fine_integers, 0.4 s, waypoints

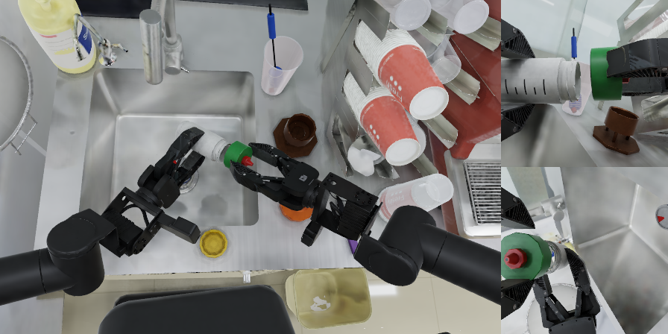R 385 -85 427, 55 77 -33, -67 64 37, 59. L 437 -5 389, 79 -60 -9, -26 -19 -95, 52. Camera 147 -7 1165, 28 -13 -95, -3 -99 12
38529,-8485,42710,-5471,19396,8913,5855,43740,-465,38913,-11986,16827,-17938,5179

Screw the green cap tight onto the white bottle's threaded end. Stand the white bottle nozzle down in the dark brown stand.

38474,-8112,42073,-5215,18729,9414,1812,43961,-366,39057,-11801,16903,-17859,1026
